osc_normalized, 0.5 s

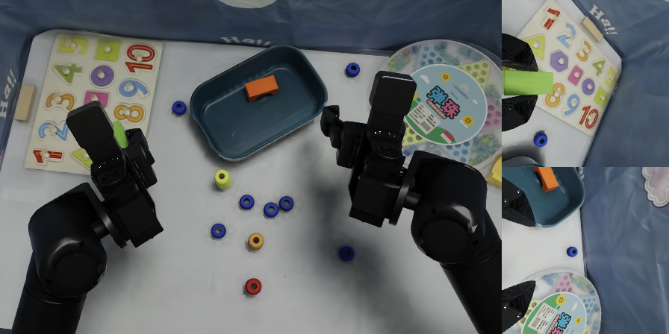R 501 -141 133, 69 -6 -72, -8 -100 0, 73. L 420 270 110, 59 37 -72, 52 -85 -1, 30. Camera 193 16 878, 25 2 -97, 10 -100 0

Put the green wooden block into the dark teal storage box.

[0.000, 0.000, 0.000, 0.000, 0.000, 0.000, -0.59, 0.139, -0.303, 0.001, -0.003, -0.011, -0.042, 0.59]
